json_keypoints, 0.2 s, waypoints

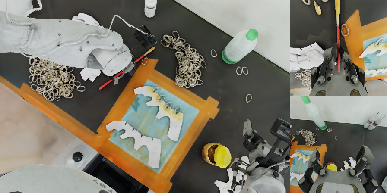R 455 -231 211, 80 15 -57, 18 -98 0, 120. L 400 211 19, 20 -4 -98, -23 -97 0, 5. Camera 237 13 927, 12 10 -99, 62 -78 0
{"right": {"points": [358.6, -249.2, 280.1, 442.4, -162.4, 211.1, 468.0, -300.3, 211.2]}, "left": {"points": [376.2, 216.3, 136.6, 397.4, 198.9, 19.1, 403.0, 222.9, 19.2]}}

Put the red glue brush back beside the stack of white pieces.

{"left": {"points": [376.9, 216.5, 132.5, 398.6, 201.4, 15.0, 403.2, 220.8, 15.1]}}
